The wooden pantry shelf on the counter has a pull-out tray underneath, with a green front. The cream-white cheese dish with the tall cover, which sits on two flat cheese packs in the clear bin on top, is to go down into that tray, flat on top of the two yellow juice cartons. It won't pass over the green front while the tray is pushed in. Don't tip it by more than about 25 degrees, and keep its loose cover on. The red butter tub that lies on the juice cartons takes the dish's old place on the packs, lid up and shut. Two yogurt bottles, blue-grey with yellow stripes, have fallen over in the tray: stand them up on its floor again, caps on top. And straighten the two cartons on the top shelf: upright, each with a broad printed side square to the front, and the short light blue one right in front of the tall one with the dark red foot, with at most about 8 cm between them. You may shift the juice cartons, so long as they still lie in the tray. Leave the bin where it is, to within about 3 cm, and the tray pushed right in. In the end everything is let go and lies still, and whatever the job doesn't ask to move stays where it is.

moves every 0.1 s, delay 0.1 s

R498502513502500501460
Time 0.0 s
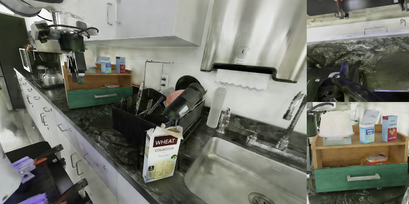C519 R433525361509599492432512572088e359446268

R496504526505501501460
R492507551509502503460
R489510570512503505463
R486512586514503506472
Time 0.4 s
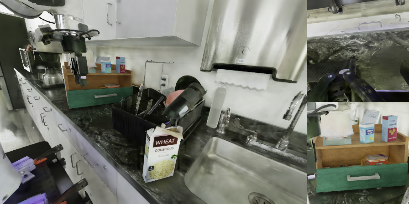C519 R432527368509600498432508573063e361444270

R485512595515504507481
R485513600516504508490
R485513602516504508500
R486513603516504508500
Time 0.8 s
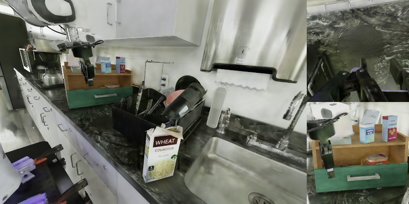C519 R428530393504599515433492574040e371436280

R486513604516505508500
R486514603515505509500
R486514603515504509500
R488513594514504508500
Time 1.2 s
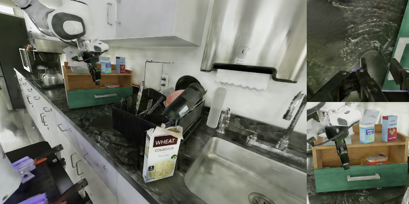C519 R423534421499595532436475573040e383430298

R489512586513503507500
R492510569510502505500
R494507555508501504500
R497502536506500503500
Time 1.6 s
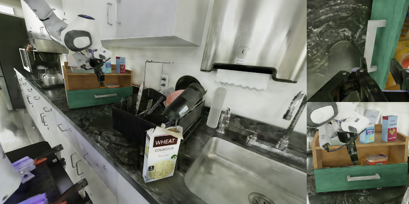C519 R420537441495591542440464571040e391429314

R499499522504500502500
R500497513503500501500
R500496508
R499496506
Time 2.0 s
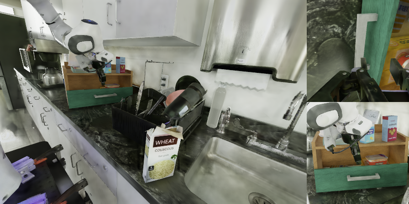C519 R419539449494589545441460571040e394430320

R499496506
R499497505
R500498504
R500500502
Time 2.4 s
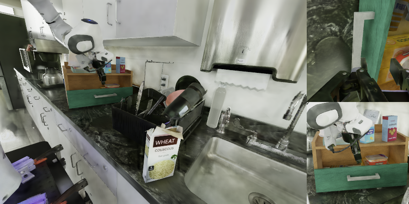C519 R419538450493588546442459570040e394430320

hold
hold
hold
hold
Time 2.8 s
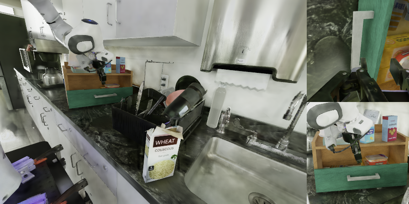C519 R419538450493588547441459570040e394430321

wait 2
R497509498498500499500
R494519497496500498500
R491531495493500496500
R490539493491501495500
R489543492491502495500
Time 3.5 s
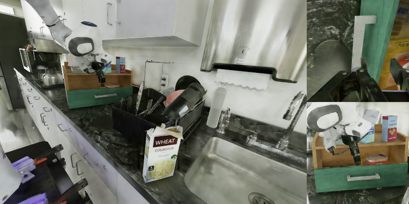C519 R417542450494590544439462570040e395431323

R489543491491502495500
R493537493493502496500
R495531495495502497500
R498524496498502498500
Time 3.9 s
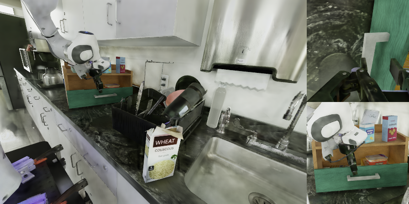C519 R414553449497593537438470572040e397433329

R500520497
R501517496
R501515495
R501515495
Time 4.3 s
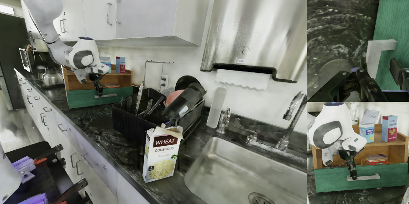C519 R413560450498593536438471573040e399434334

R501514494
R501511494
R501507494
R501503494
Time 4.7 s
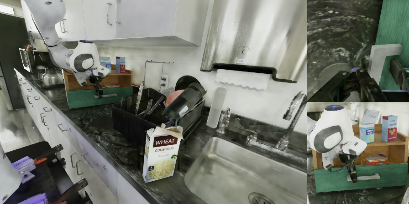C519 R413563450498593536438471573040e400435336

R501501494
R501501494
R501501494
R501500494
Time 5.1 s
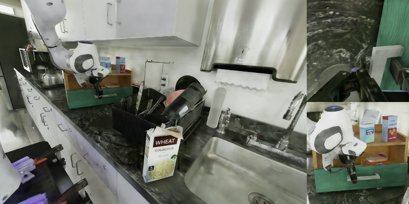C519 R413564450499593535438471573040e400436337

R501499496
R501498496
R501498496
R500498498
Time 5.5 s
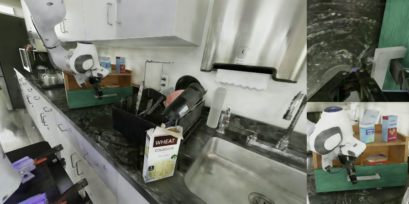C519 R413564449499594535439472574040e400436337

R500497499
R500498500
hold
hold
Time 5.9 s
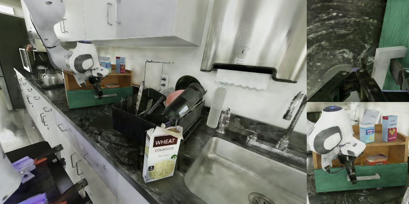C519 R414564448500594535439472574040e400435336

hold
hold
R499500500499500501460
R500500500499500501460
R500500500499500501462
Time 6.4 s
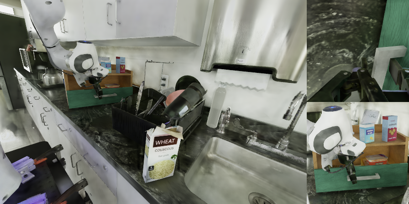C519 R414564448500594535439472574038e400435336

R500501499499500501471
R509502487499500501477
R516502477499500501477
R529502460499500500477
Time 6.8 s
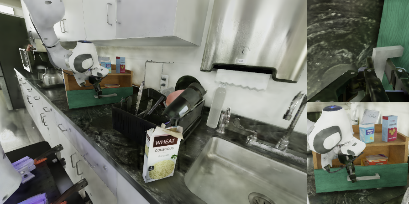C519 R413563448500593536439472574023e400435336

R539502445
R547502434
R551502428
R552502427499498498490
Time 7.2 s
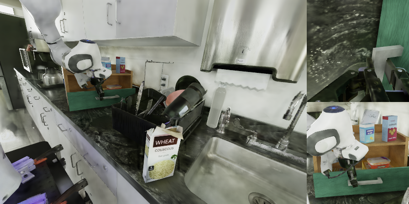C519 R421563437498593536441470575022e399433329

R551501428499498498490
R550501429499498498490
R549501431499498498490
R543501439500498497490
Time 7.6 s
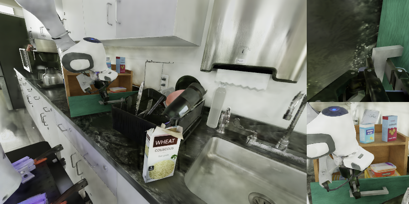C519 R435563419498594535441471575022e396430320

R538501446500498497490
R530501457500498497490
R523501466500498498490
R519501472500498498490
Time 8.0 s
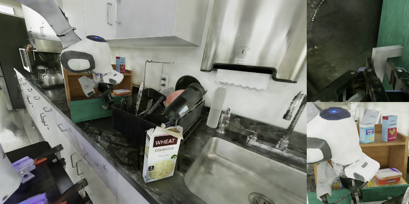C519 R445563405498594534441471575022e394429313

R517501475501497498490
R513501481501497498490
R509501485501497498490
R506501489500497498490
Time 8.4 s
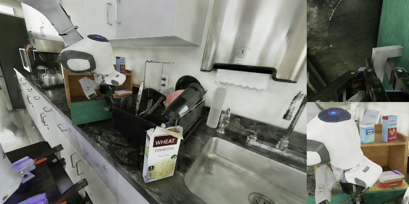C519 R449563400498594535441471575022e394429311

R504501492500497498490
R504501493500497498490
R504501493500497498490
R504501493500497498490
R504501493500497498490
R504501493500497498490
R504501493500497498490
R504501493500497498490
R504501493500497498490
R504501493500497498490
R504501493500497498520
R504501493500497498520
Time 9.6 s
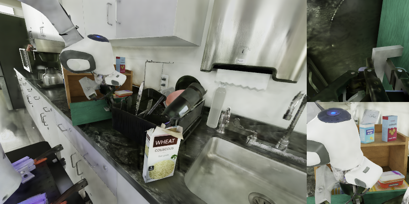C519 R449563399498594535441471575022e393429310

R504488493500497498520
R503474496500500499513
R496459505501487496505
R490448513502475494500
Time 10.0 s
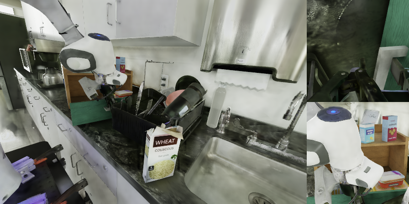C519 R450562397498594534436472572042e392429308

R482449522503460490500
R480454528503450488500
R478465532503444486500
R476474535503441486500
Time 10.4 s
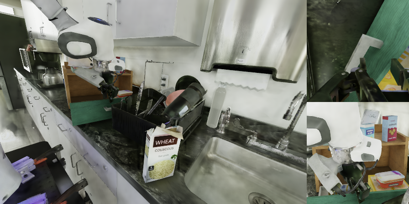C519 R445549400493594535411478540042e386429300

R474486538503439486500
R474493539503439486500
R474502541503438487500
R474509542502438487500
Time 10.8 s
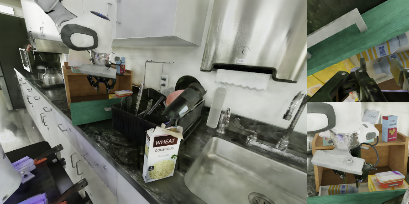C519 R437544406486594532402490485042e387430298

R475513544502438487500
R475516545502438487500
R474518545503438488500
R474519546503438488500
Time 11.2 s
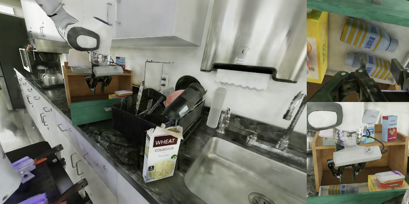C519 R427546414480595525430504428042e392429304

R473519545504438489500
R473519545504438489500
R475518543504444490500
R476517541503449491500
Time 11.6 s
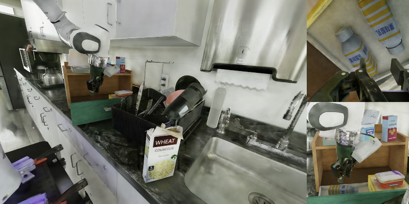C519 R417551423478596515497514401042e396430316

R481514536502461493500
R486511531501470494500
R492508525501482496500
R496505520500491497500
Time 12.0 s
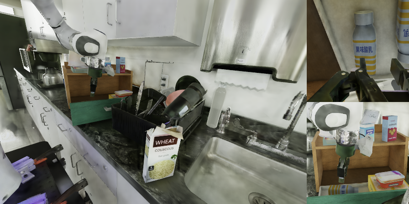C519 R412554429479597509538516409042e397431324

R498503517500496498500
R498502516
R497502515
R497502515
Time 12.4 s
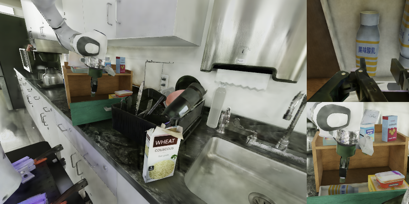C519 R411555430480598508544516412042e397431325

R497503513
R498503510
R499503506
R500501502
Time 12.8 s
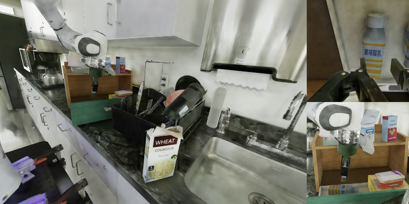C519 R411555433480598508545516412042e397432328

hold
R500498498
R500498498
R500498498
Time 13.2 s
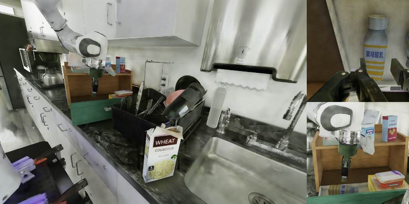C519 R411556434481598507543515411042e398433329

R500498498
R500498498
R500498498
R500498498
R500498498
R500499497
R499500497
R499501497
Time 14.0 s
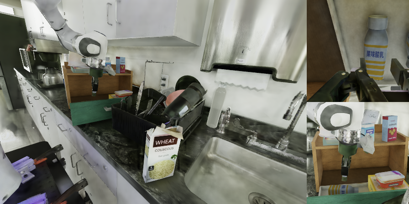C519 R411555434481598508543516411042e398432329

R499501497
R500501498
hold
hold
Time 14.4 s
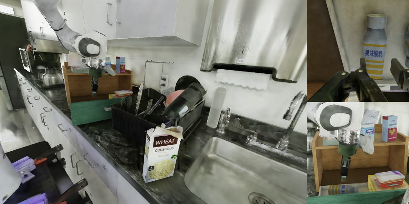C519 R411556433481598508543515411042e398432328

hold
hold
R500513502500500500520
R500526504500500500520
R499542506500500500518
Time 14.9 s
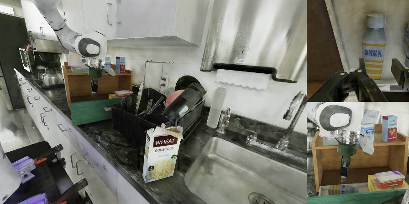C519 R411556433481598507543515411048e398433329

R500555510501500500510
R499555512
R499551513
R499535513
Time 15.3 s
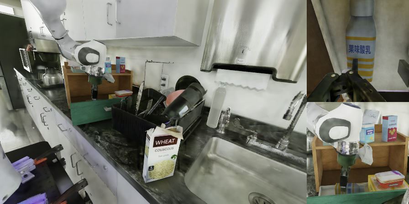C519 R410568433482598506543514411062e399434334

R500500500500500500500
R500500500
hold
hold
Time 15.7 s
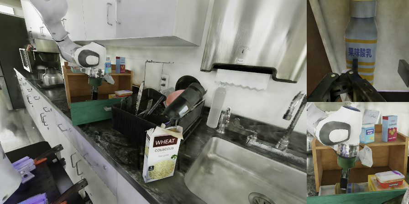C519 R410569433482598507543514411062e399435336

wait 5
R502492503501499503500
R503483506502499507500
R508483516504498509500
R513485527505497510500
R512495530505497509500
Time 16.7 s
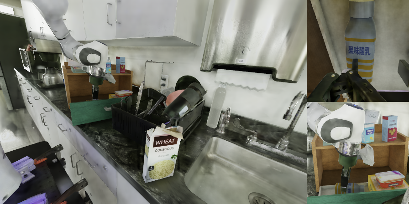C519 R411566434479597507543516411062e400435335

R509506530504497507500
R503517526502498506500
R499524521502498505500
R498526518501498504500
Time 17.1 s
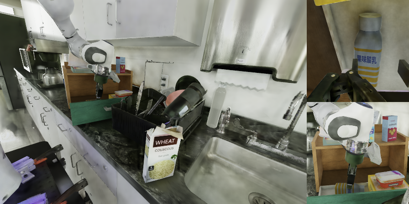C519 R414565438475596509543519412062e402436337

R498526517502498503500
R500526518503499502500
R501526518504499502500
R502523516503499502500e514512519
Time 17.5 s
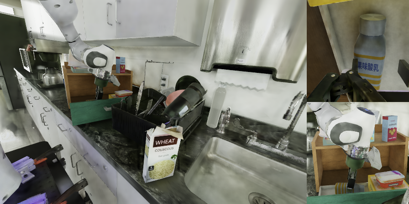C519 R413569439473596507543519412062e403438341

R503523513503499502500e514512517
R503522511
R504522509
R504522509
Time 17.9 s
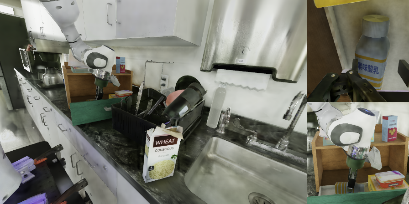C519 R412569441472595509543521412062e404438342

R504521509
R505521508
R505521508
R505521508
R505521508
R505521508
R505521508
R505521508
R505521508
R500500500500500500500
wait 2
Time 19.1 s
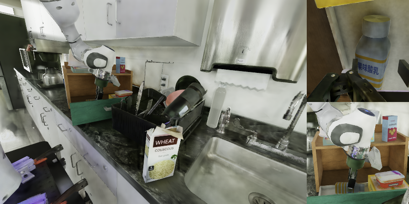C519 R412569441472595509543521412062e404438342

hold
hold
hold
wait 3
R500501500500500500512
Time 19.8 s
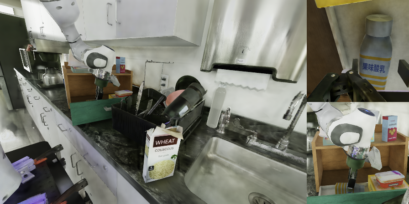C519 R412569441472595509543521412062e404438342

R500501500500500500512
R501503503501500500510
R501505505
R502509506
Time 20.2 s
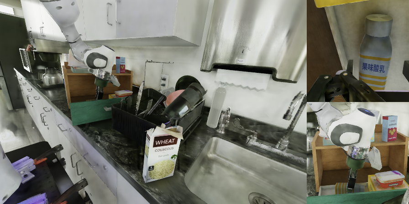C519 R412569441472595509543521412074e404438342

R503513508
R503517509
R504520511
R504517512e513510513
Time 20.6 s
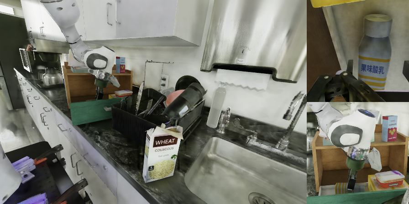C519 R412571440471595508543521412074e405439342

R504513512e512508511
R504509512
R505506512
R504505512
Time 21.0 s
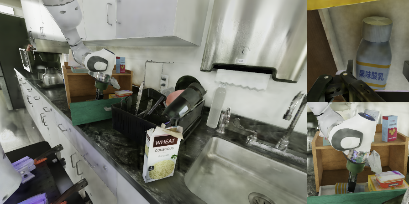C519 R412574440471595508543520412074e406440344

R503505512
R502505510
R502505507
R502503504
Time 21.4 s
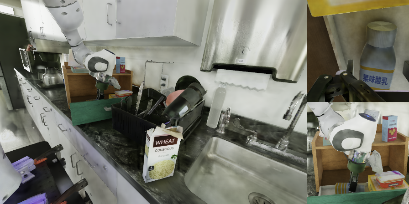C519 R413574443472595510543522412074e407441345

R501501502
hold
hold
R499498498
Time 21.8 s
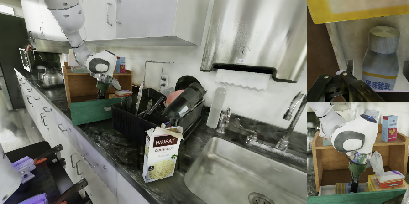C519 R413575444472595510543522412074e408441346

R500499498
R500499498
R500499498
R500499498
R500499498
R500499498
R500499497500499500460
R500498497500499500460
R500498497500499500460
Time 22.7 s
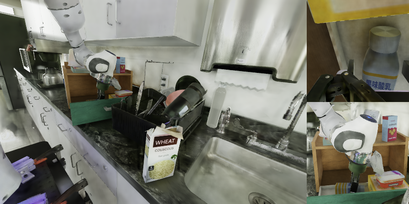C519 R413575444472595510543522412068e408441346

R500498497500499500460
R500499497500499500460
R499499497500499500460
R497489492500499500460
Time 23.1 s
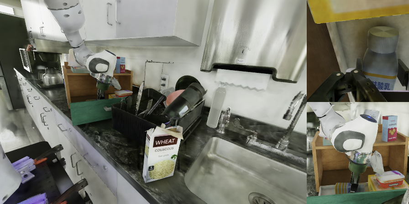C519 R413575444472595510543522413052e408441346

R494480487500499500460
R496461484
R499445483500499499490
R509438477498496484490
